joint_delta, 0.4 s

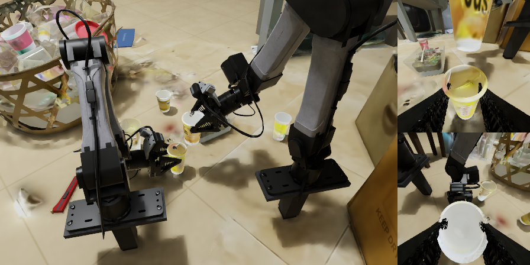R joints 21 95 28 9 -55 -55, 220 10 190, 0 87 -49, 100 2 4, 54. L joints 5 149 29 46 78 73, 218 67 70, 13 -97 -18, -99 -13 -1, 50. Camera -331 102 679, 71 -14 -69, -20 -98 0

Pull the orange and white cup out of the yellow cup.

R406556453427458306499 L500500500500500500527
